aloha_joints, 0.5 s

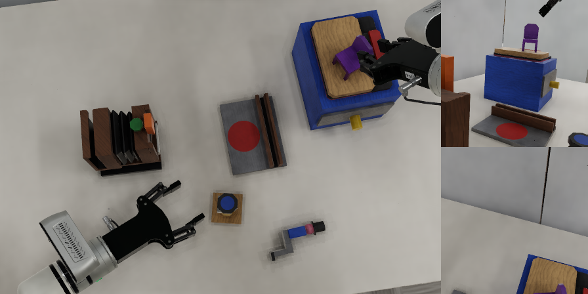R joints 29 113 -61 -106 -147 -99 163, 449 -232 235, 58 26 -77, 40 -92 -1, 28. L joints -20 -120 58 10 88 81 -37, 311 62 58, 43 -87 -22, -89 -46 7, 60. Camera 168 24 921, 26 -4 -97, -14 -99 0
[-0.345, -2.102, 1.011, 0.180, 1.539, 1.412, -0.638, 1.00, 0.514, 1.971, -1.071, -1.854, -2.562, -1.728, 2.844, 0.48]

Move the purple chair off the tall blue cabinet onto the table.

[-0.345, -2.102, 1.011, 0.180, 1.539, 1.412, -0.638, 1.00, 0.556, 1.926, -1.066, -1.788, -2.568, -1.740, 2.855, 0.47]
